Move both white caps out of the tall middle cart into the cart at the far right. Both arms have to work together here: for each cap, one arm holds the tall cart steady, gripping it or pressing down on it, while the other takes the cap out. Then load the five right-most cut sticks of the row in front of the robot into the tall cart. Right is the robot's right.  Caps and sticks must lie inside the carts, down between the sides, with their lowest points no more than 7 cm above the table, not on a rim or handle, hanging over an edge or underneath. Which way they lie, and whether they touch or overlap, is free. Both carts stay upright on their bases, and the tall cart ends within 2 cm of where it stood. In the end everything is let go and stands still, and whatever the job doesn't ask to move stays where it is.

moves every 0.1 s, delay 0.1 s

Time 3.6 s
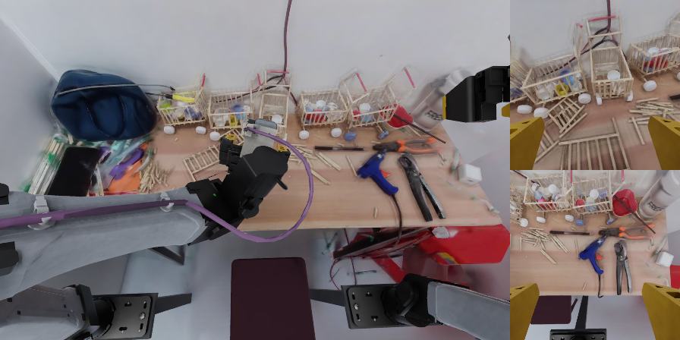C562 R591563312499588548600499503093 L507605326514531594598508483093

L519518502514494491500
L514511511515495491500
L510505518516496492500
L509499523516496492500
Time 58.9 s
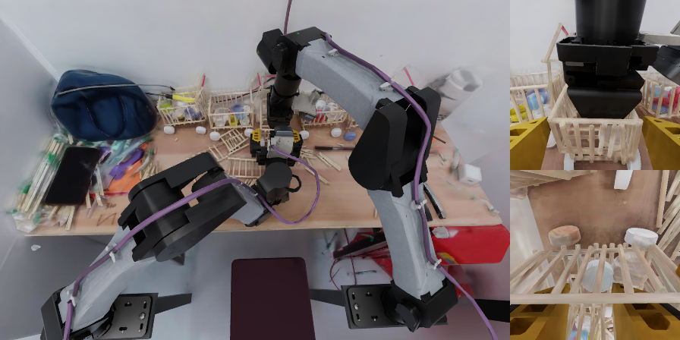C562 R520624358496599516499516401034 L519617345501493600600499499081

R493518496497499500500 L502500499
R494518496497499500500 L502500499
R494518496497499500500 L502500500
R494518496497499499500 L502500500
R494518496497499499500 L502500500
R494518496497499500500 L502500499
R494518496497499500500 L502500500
R494518496497499500500 L502500500
R494518496497499500500 L502500499
R494518496497499500500 L502499499
R494518496497499500500 L502500500
R494518496497498500500 L502500500
R494518496497499500500 L502500499
R494518496497499500500 L502500499
R494518496497499500500 L502500499
R493510496499499500500 L501500499
R493502497500499501500 L500500499
R493498498501499502500
R493494498502499502500
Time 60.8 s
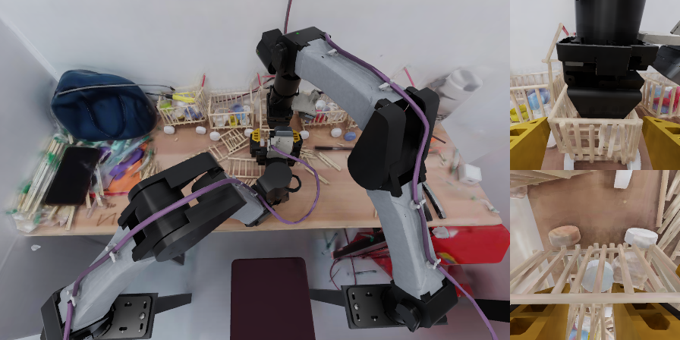C562 R520624358496599516499516401034 L519617345501493600600499499081

R493494498502499502500 L501500499
R493494498502499502500 L502500499
R493495499502499502500 L503500500
R493495499502499502500 L504500500
R493495499 L505500500
R493496498 L506500500
R493501498501499501500 L506500500
R494506498500499501500 L507500500
R494506498 L507500500
R494509497499499500500 L507500500
R494513497 L507500500
R494515497498499500500 L507500500
R494516496 L506500500
R494518496497499500500 L506500500
R494522495496499500500 L505500499
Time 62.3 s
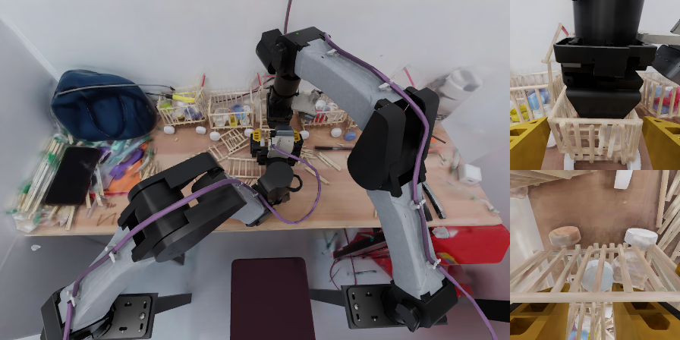C562 R520624358497599516499516401035 L519617345500493600600500500081

R494522495496499500500 L505500499
R494522495496499500500 L505500499
R494523495496499500500 L505500499
R494523495496499500500 L505500499
R494523495496499500500 L505500499
R493523495496499500500 L504500499
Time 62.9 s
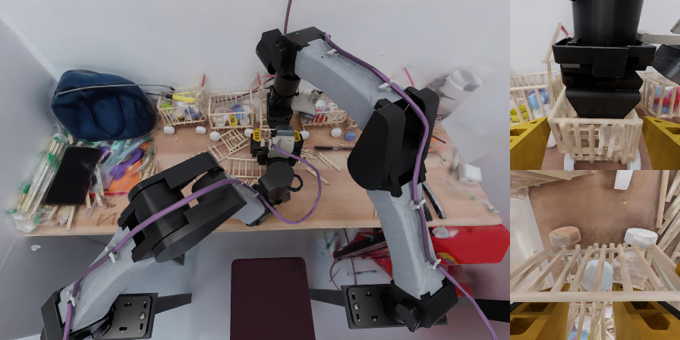C562 R520624358497599516499516401035 L519617345500494600600500500081

R493523495496499500500 L504500499
R493523495496499500500 L504500499
R493523495496499500500 L504500499
R493523495496499500500 L503500499
R493523494496498500500 L503500499
R493523495496498500500 L503500499
R493523495496499500500 L503500499
R493523495496499500500 L503500499
R493523495496499500500 L503500499
R493523495496499500500 L503500499
R493523494496498500500 L503500499
R492523494496498500500 L503499499
R500500500500500500500 L500500500500500500500
